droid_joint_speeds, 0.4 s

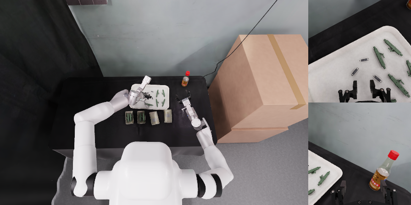R joints 12 35 -26 -80 15 -6 -1, 598 -234 118, 95 30 -10, 32 -88 35, 71. L joints -83 13 118 -57 -109 22 11, 623 24 57, 54 -32 -78, -50 -86 1, 27. Camera -4 -22 1184, 45 -1 -90, 1 -100 1

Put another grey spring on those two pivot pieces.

[0.00, 0.00, 0.00, 0.00, 0.00, 0.00, 0.00, 0.00, 0.07, -0.21, 0.09, 0.53, 0.17, 0.03, -0.51, 0.61]
